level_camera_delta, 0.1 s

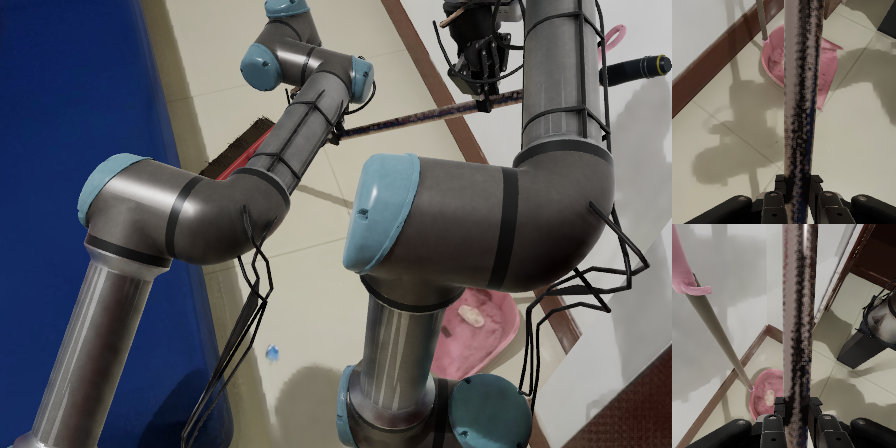R 239 778 736, 29 89 -35, -67 -7 -74, 21. L 2 1075 917, 30 94 -19, -59 2 -81, 22. Camera 1458, 0 84 54, 100 0 0

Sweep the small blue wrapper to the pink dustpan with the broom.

R511411523490472486479 L516448441491472485478
